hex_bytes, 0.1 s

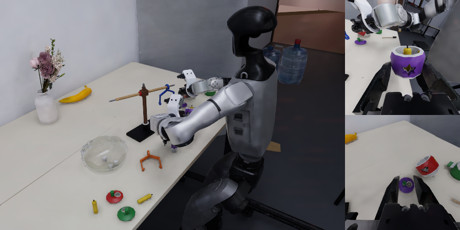R 47 645 1244, -42 53 74, 88 5 47, 30. L 76 593 959, 69 26 67, 72 -28 -64, 60. Camera 718, 0 52 85, 100 0 0

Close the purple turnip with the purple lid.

7DC7FB7FC7F77E57F4A6380080080080080080078C
